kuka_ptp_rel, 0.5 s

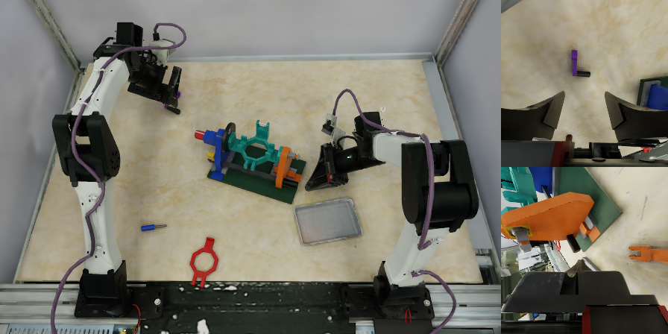R joints 5 103 54 -28 -53 0, 280 -146 53, 6 82 -57, 21 -57 -79, 0. L joints -2 135 125 -53 15 19, 538 250 91, 42 -29 -86, -44 -90 8, 85. Camera -167 -35 953, 49 4 -87, 1 -100 -4

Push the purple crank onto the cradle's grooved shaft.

R: GRIP(0.1)
L: PTP_REL {A1 0.22, A2 0.79, A3 -1.05, A4 1.18, A5 0.31, A6 -0.73}
L: GRIP(85.7)
